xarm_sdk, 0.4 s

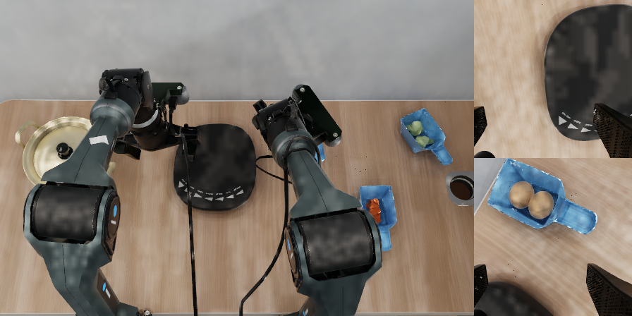R 343 -130 82, 33 -13 -93, -80 -57 -21, 88. L 322 101 87, 3 -13 -99, -8 -99 13, 100. Camera -120 -42 976, 44 1 -90, 1 -100 0
right.set_servo_cartesian([342.5, -130.1, 82.3, -167.5, -17.1, -58.3])
right.set_gripper_position(751)
left.set_servo_cartesian([322.0, 101.4, 86.9, 172.4, -2.1, -4.1])
left.set_gripper_position(850)

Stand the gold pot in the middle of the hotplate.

right.set_servo_cartesian([345.3, -150.3, 90.5, -165.3, -27.6, -45.2])
right.set_gripper_position(624)
left.set_servo_cartesian([346.8, 149.6, 112.1, 177.7, -6.1, 9.4])
